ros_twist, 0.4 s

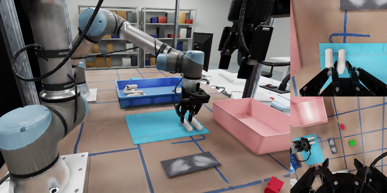R 496 -461 350, -7 1 -100, -21 -98 0, 87. L 563 -145 39, -1 3 -100, -100 -3 1, 36. Camera 213 -791 448, 20 90 -37, 98 -22 1

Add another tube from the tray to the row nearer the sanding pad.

right_twist: {linear: {x: 0.000, y: 0.000, z: 0.000}, angular: {x: 0.00, y: 0.00, z: 0.00}}
right_gripper: {position: 0.087}
left_twist: {linear: {x: -0.036, y: 0.102, z: 0.132}, angular: {x: 0.00, y: 0.01, z: 0.00}}
left_gripper: {position: 0.052}
